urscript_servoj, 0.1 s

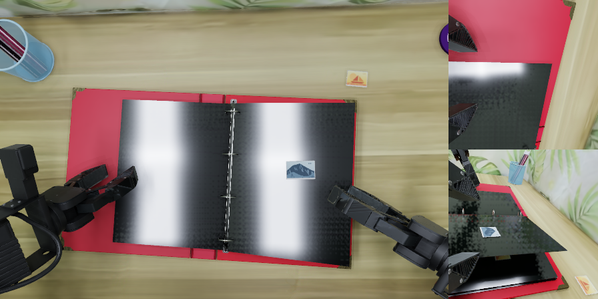R joints 43 -35 -21 -127 -96 51 0, 271 -177 104, 48 71 -51, -3 -57 -82, 71. L joints 27 37 11 -126 79 62 20, 306 221 32, 44 -40 -81, -5 -91 42, 71. Camera 308 -8 720, 6 4 -100, 0 -100 -4
servoj([0.7549, -0.6169, -0.3606, -2.2090, -1.6765, 0.8831, 0.0006]) # right
rq_move(87) # right
servoj([0.4665, 0.6413, 0.1900, -2.1906, 1.3748, 1.0766, 0.3492]) # left
rq_move(89) # left

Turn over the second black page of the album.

servoj([0.7585, -0.6180, -0.3630, -2.2096, -1.6752, 0.8837, -0.0052]) # right
rq_move(89) # right
servoj([0.4678, 0.6409, 0.1798, -2.1798, 1.3808, 1.0871, 0.3537]) # left
